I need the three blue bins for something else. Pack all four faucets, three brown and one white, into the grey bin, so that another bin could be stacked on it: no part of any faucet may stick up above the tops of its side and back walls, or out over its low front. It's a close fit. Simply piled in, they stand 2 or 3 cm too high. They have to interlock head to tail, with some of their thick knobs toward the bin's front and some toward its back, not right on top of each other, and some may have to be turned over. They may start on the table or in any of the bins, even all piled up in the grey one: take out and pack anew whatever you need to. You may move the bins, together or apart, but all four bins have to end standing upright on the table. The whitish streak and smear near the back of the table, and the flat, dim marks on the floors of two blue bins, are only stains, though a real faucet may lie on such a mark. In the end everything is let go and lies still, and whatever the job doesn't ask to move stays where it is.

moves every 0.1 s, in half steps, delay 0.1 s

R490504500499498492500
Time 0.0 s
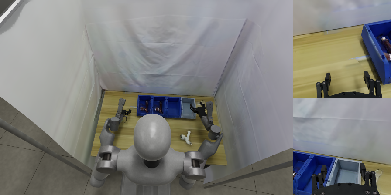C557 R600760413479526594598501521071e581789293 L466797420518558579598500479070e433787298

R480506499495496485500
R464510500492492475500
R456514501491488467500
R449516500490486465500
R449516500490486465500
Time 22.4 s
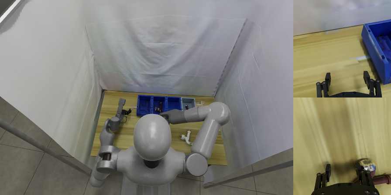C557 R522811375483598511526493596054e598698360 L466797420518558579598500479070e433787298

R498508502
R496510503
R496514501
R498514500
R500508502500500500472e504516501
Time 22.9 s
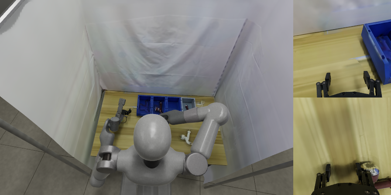C557 R522814375483598511527494596054e598701361 L466797420518558579598500479070e433787298

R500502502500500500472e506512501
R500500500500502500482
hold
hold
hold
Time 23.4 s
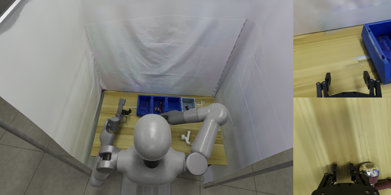C557 R522814375483598512527493596027e598702361 L466797420518558579598500479070e433787298

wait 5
R500482500
R502464500
R503448504
R505444505
R514460524500498500527
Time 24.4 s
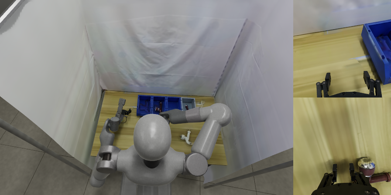C557 R522807375483598511527494596027e600699359 L466797420518558579598500479070e433787298

R522480537500496500527
R519492531502500500518
R518500523
R518502521500498500500
R518502523
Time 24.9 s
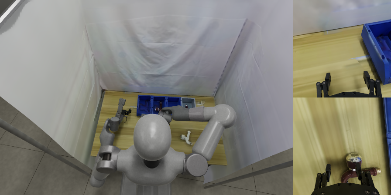C557 R526803381483598511525494597054e604696356 L466797420518558579598500479070e433787298

R513502520
R511502516
R506500509
R506500509
R506502511
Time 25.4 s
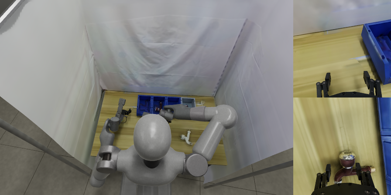C557 R529804384483598510524494597054e605696355 L466797420518558579598500479070e433787298

R508502513
R508502513
R506500511
R503500508
hold
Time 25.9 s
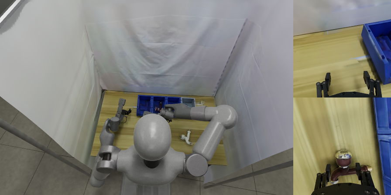C557 R530804386483598510524494597054e605696355 L466797420518558579598500479070e433787298

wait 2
R499512504500496500500
R497526505502494500500
R496530501
R496528501500498500500
R498516500e505524505
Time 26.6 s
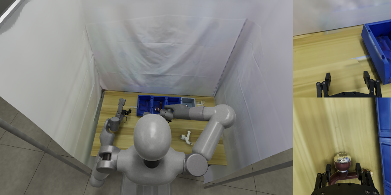C557 R530808387482598511522493597054e604698357 L466797420518558579598500479070e433787298

R498514500e507524503
R496514501
R496514501
R496510501
R496510501
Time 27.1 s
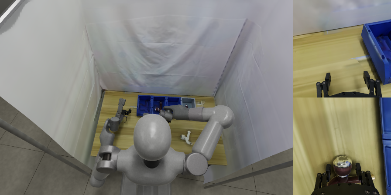C557 R529812388482598511522493597054e604702358 L466797420518558579598500479070e433787298

R498512500
R498514500
R498510500
R498504500500498500473e504512501
R500502500500498500473e506510499
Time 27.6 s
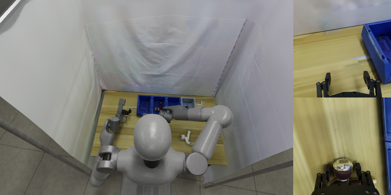C557 R529814388482598511521493597049e603703359 L466797420518558579598500479070e433787298

R500500498498500500482
R500500498498500500488
R500502498500500500488
R500502498500500500488
hold
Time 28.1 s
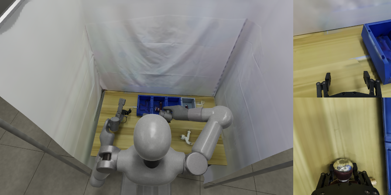C557 R529814388482598511521493598039e604704358 L466797420518558579598500479070e433787298

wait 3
R500478500
R500456500
R497436507
R499428506
R499424508
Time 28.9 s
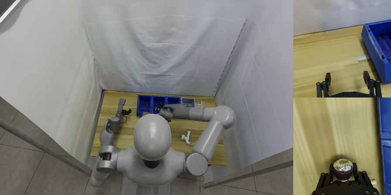C557 R529806387482598509521495598039e605700356 L466797420518558579598500479070e433787298

R500424510
R509428517502502502490
R518430521
R538446534500504500490
R551460542496506503490e514466471
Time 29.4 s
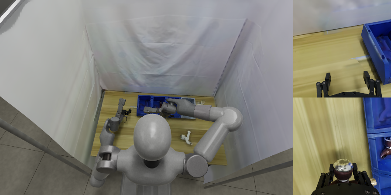C557 R532789388482598508522496598039e609691350 L466797420518558579598500479070e433787298

R551472542496506503490e510472476
R554480544498506500490
R558490545496506501490
R563494549496508501490
R538494532e515514493
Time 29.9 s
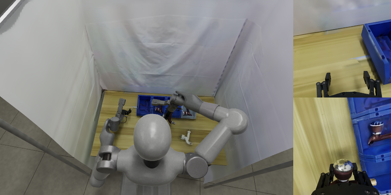C557 R545784398480598503526502597039e612687346 L466797420518558579598500479070e433787298

R539494530498504500490e517520495
R548496535494504503490
R560494547496508503490
R539496530
R539496530498504500490e509520503
